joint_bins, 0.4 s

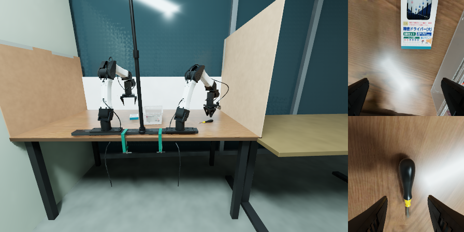R joints -46 112 80 -59 1 26, 244 -510 66, 0 0 -100, -96 -29 0, 52. L joints -14 102 86 -72 -1 -26, 330 180 151, 6 1 -100, 24 -97 0, 91. Camera -893 -193 369, 97 -2 -26, -2 -100 0

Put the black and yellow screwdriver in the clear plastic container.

127 133 117 145 128 127 144 128 128 128 128 128 128 255
